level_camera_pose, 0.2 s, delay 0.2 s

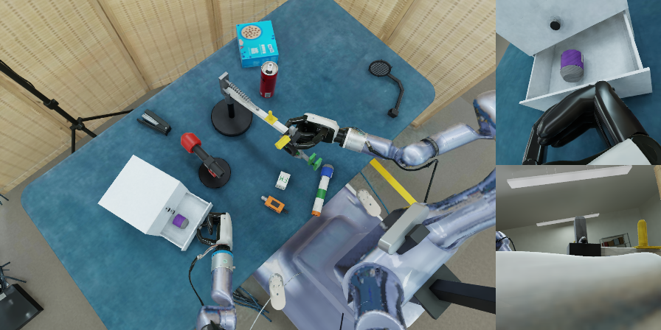R 121 701 288, -77 -47 -44, -58 21 79, 43, tips -25 91 118, -43 123 140, -31 76 72, -48 78 65, -63 79 55. L -150 890 69, -81 59 7, 43 50 75, 12, tips 8 97 108, 30 108 136, 29 79 84, 44 75 72, 59 76 62. Camera 920, 0 96 30, 100 0 0
R530675322423453456442521579043t500500500i500500500m500500500r500500500l500500500 L463722267419559507543550575012t500500500i500500500m500500500r500500500l500500500

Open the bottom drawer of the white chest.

R530675322423453456443521579050i500499500 L470723263420559507543550575000
